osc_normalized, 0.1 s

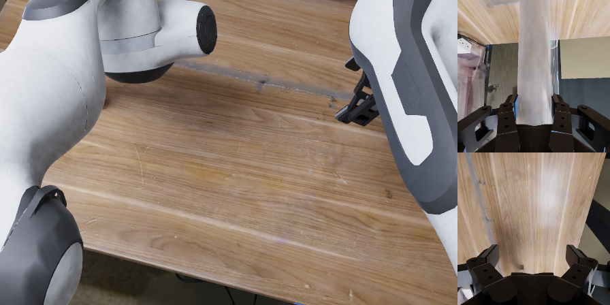R 550 -99 366, 0 35 -94, -100 1 0, 85. L 616 408 270, 14 88 -45, -99 15 -1, 38. Camera 115 -26 1042, 40 10 -91, 24 -97 0

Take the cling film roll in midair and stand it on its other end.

[0.000, 0.000, 0.000, 0.000, 0.000, 0.000, -0.99, -0.001, 0.015, -0.027, 0.013, -0.001, -0.005, 1.00]
